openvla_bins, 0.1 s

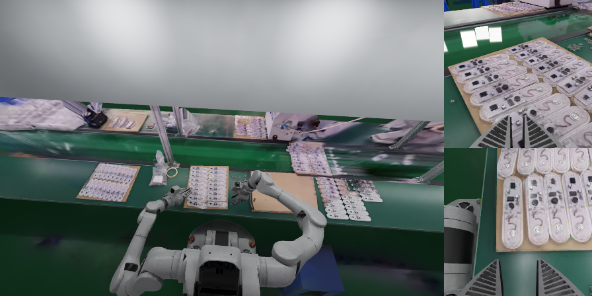R 75 358 1256, -42 58 70, 5 -75 66, 44. L -234 303 1324, 50 -15 85, 80 47 -38, 13. Camera 1255, 2 -65 -76

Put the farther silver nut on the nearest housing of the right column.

128 128 128 128 128 128 94 121 121 134 127 123 124 32
